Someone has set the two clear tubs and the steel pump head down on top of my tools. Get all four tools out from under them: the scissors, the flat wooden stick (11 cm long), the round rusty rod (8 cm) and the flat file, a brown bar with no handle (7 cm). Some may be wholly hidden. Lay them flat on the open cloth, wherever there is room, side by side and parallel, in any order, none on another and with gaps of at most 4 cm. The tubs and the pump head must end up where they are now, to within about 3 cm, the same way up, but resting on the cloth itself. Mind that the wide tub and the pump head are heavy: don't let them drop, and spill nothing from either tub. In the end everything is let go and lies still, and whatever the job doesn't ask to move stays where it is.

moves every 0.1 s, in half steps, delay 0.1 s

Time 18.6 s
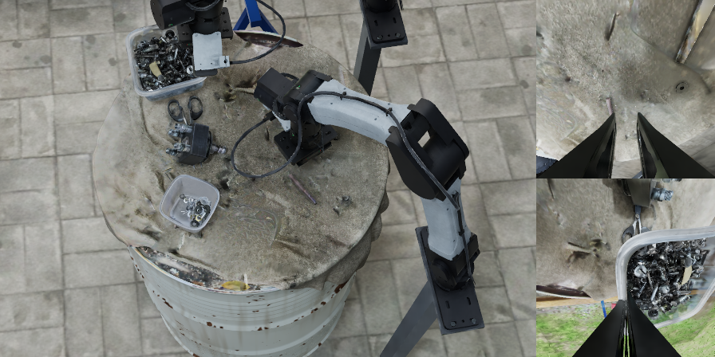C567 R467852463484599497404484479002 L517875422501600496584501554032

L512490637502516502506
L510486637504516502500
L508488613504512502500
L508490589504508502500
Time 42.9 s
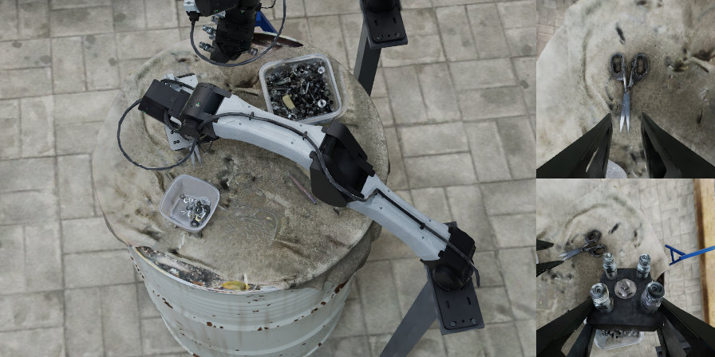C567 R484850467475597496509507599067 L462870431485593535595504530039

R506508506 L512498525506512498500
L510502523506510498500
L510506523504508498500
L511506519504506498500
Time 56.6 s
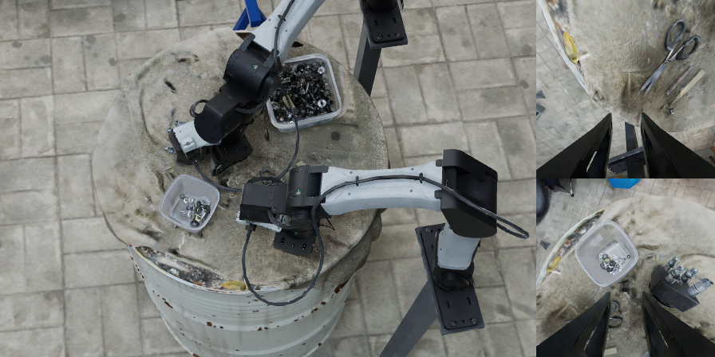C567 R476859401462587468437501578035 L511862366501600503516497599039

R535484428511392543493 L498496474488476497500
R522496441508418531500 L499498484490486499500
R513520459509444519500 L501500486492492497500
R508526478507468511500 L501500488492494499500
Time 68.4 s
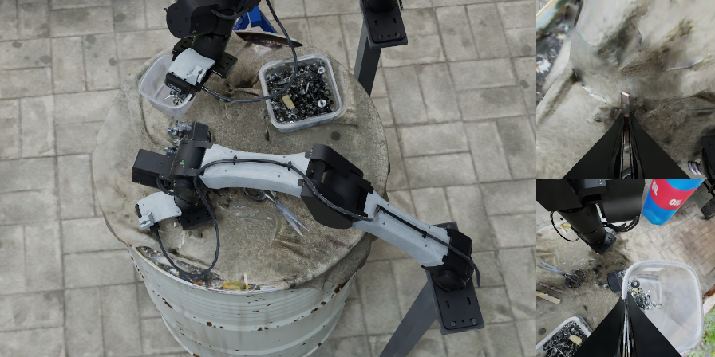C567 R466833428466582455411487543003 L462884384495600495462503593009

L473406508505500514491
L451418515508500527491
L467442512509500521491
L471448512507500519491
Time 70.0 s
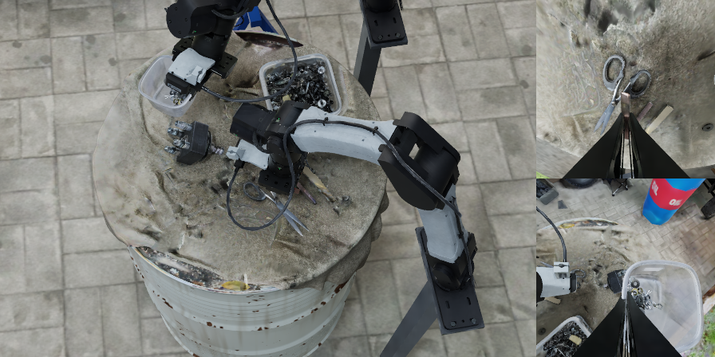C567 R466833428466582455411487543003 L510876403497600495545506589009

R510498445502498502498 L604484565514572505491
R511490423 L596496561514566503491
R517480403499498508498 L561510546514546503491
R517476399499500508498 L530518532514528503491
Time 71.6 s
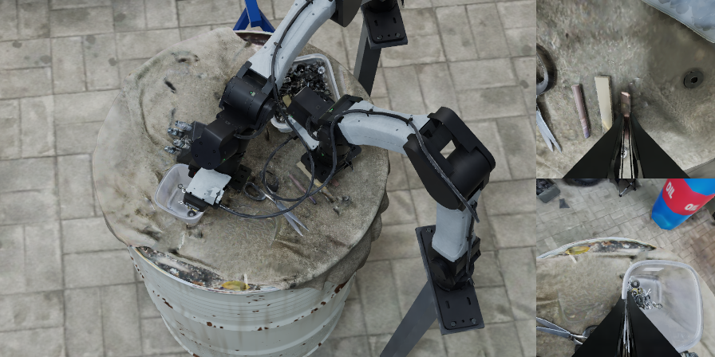C567 R472861385466582455410485540003 L528884413494600501576503565009

R508556495 L502492506
R510556499506500504498 L498494502
R508546499 L494494498
R510540499506500502498 L492494495
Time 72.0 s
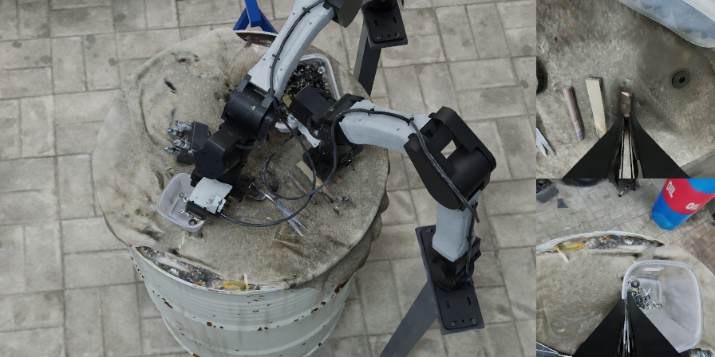C567 R472870384465582454410484541003 L529884414496600504577500564009

R508522497 L492494495
R510520499 L494496496
R510520501 L494498496
R510520501 L494500496
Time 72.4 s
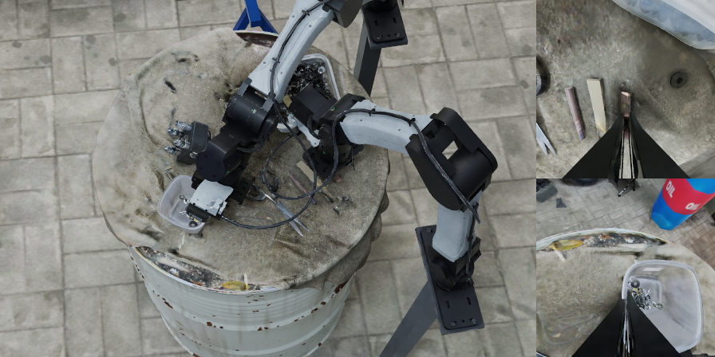C567 R472870384464581454410484541003 L528883414496600504577500564009

R510520501 L494500496
R510518501 L496500496
R510518501 L496500498
R508518501
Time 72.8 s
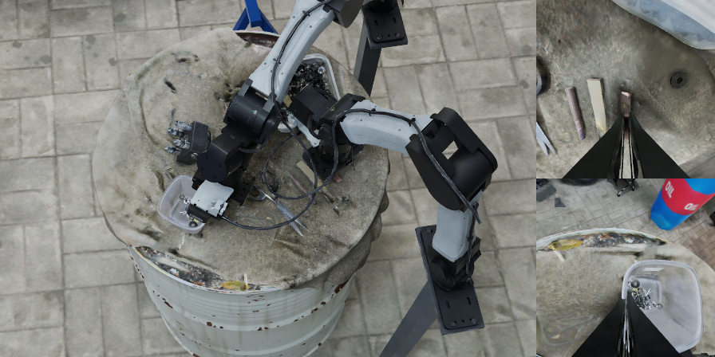C567 R472870384463581455411482541003 L528883414496600504577501564009

R508516501
R506514502
R504514502
R504512502
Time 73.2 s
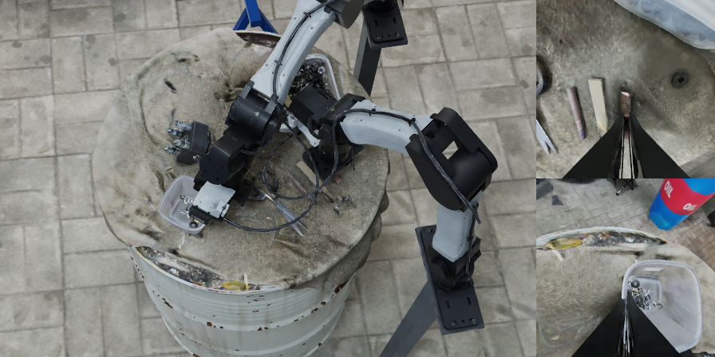C567 R473871384462581456411481541003 L528883414495600504577501564009

R504512502
R504512502
R504512502
R504510502
R504510502
R504510502
R504510502
R504510502
R502508502
R502508502
R502508502
R502508500
R502508502
R502506500
R502506500
R502506500
R500506500
R502506500
R502506500
R502506500
R502500500
R502496500
R500494500498500500527 L500500500500500500514
R500494498498500500527 L500500500500500500512
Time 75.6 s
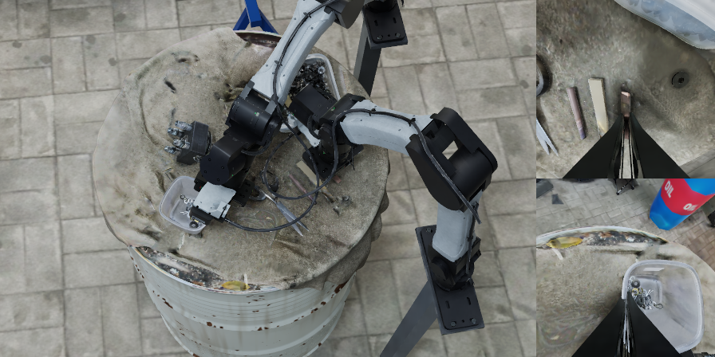C567 R474873385464583457410482540011 L528883414495600504577501564011

R494484498498502502517 L500500500500500500509
R487448489491502509500
R483448489491502509500
R485448491491500509500
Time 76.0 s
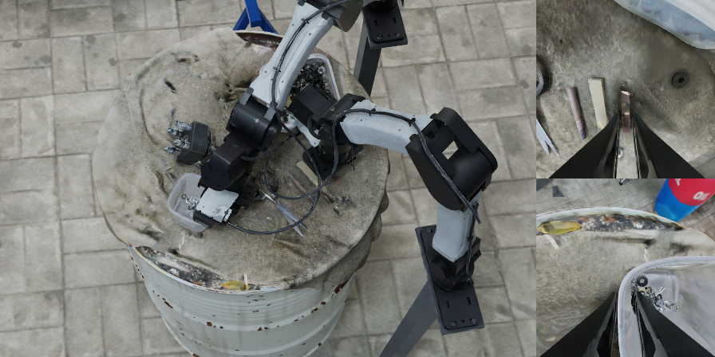C567 R475877385467585459410484540028 L528883414495600504577501564020

R492422499493500510500
R501396510493500510500
R507378517491500509500
R509364519487500513500
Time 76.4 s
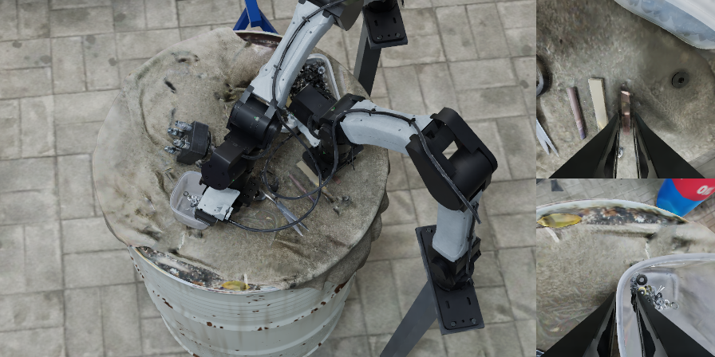C567 R477875388469587462409485539028 L528883414495600504577501564020

R511354517485500515512
R511354517485500515512
R504362506485500515515 L500474500
R500372498487500513509 L500446500
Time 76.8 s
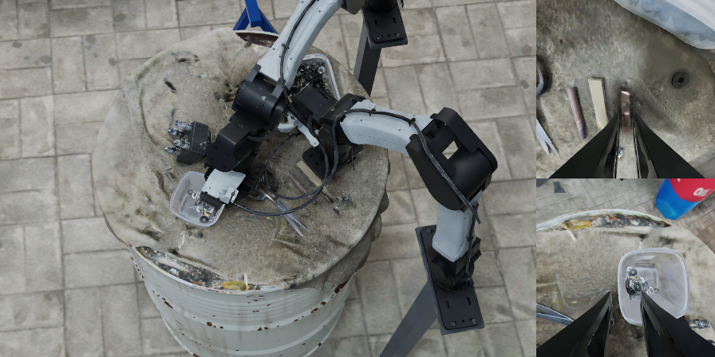C567 R480864392468587461409485539044 L529883414496600503577501564020

R495392492485500513505 L510422501502500502511
R489396483481500517500 L520406499506500506511
R489406483483500517500 L545414491508500507519
R489408483483500517500 L565428487506502506514
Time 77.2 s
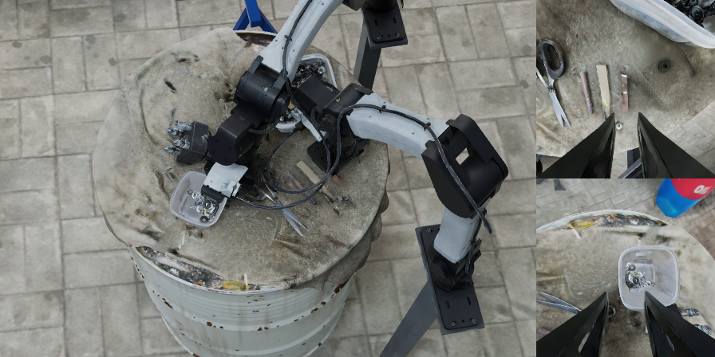C567 R480862393470588463409485539048 L532870412497600503576501565038

R489408483483500517500 L565454485504500504510
R489408483483500515500 L562482478
R491412485483500515500 L541504481
R493428491485500513500 L525512484494498496500
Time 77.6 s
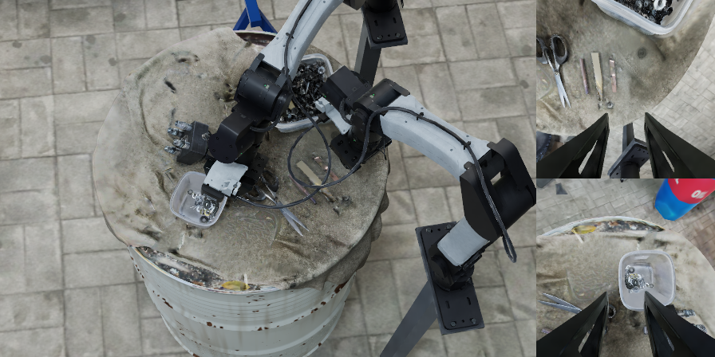C567 R480854391466584457410484540048 L541862411494600506577501564048

R494458498493500508500 L513512487
R498494502 L513512487
R500518504 L513512489
R500524504 L513512489
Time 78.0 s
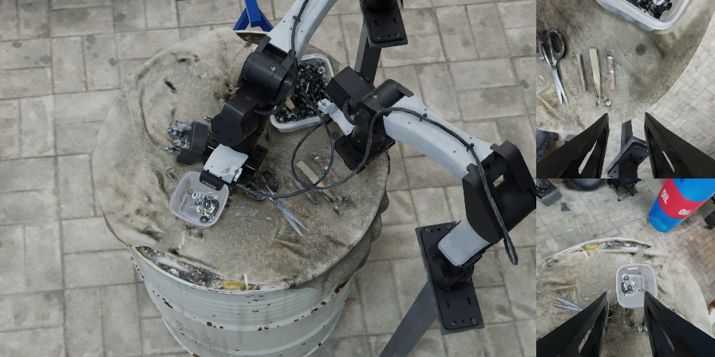C567 R479848391463581454410482541048 L541863410494600505576501565048

R500524502 L509510491
R500522502 L506504494
R500522502
R500520500
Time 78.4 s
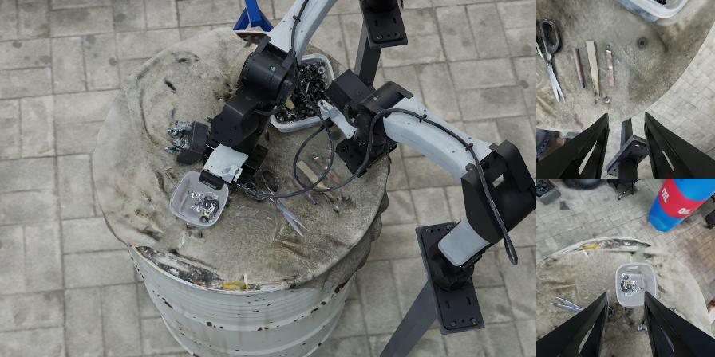C567 R479848391463581455410482541048 L543864409496600504576501565048

R500520500
R500518500
R500514500
R500508500
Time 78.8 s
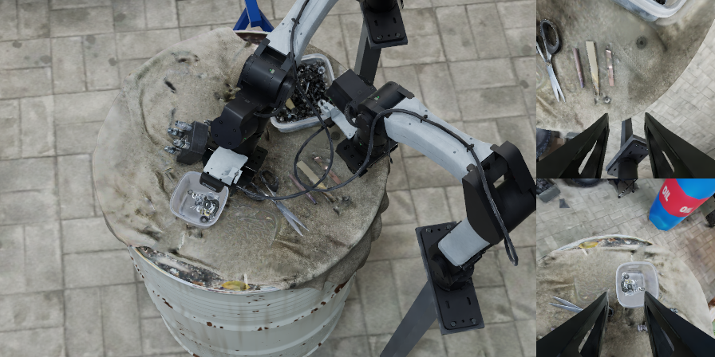C567 R479850391464582456410482540048 L543864409495600504576501565048

hold
hold
hold
hold
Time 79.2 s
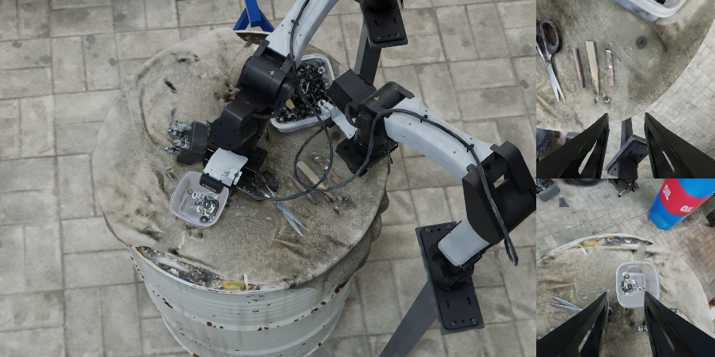C567 R479851391464582456410482540048 L543864409495600504576501565048

hold
hold
hold
hold
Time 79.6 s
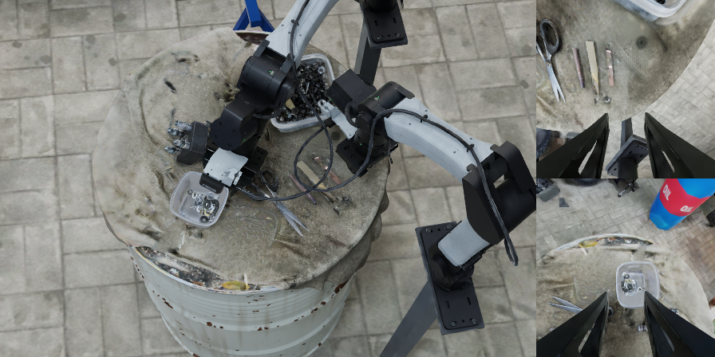C567 R479851391464582456410482540048 L543864409495600504576501565048

hold
hold
hold
hold
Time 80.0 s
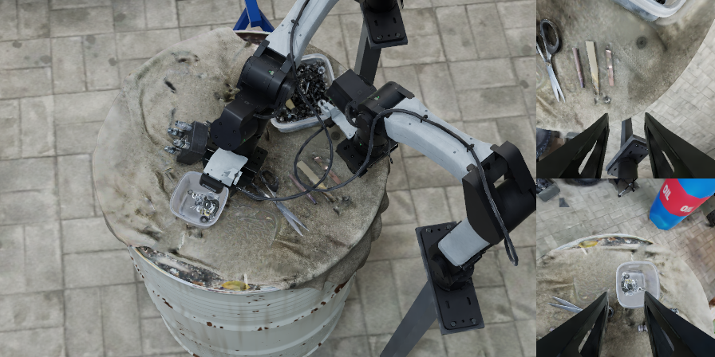C567 R479851391464582456410482540048 L543864409495600504576501565048

done
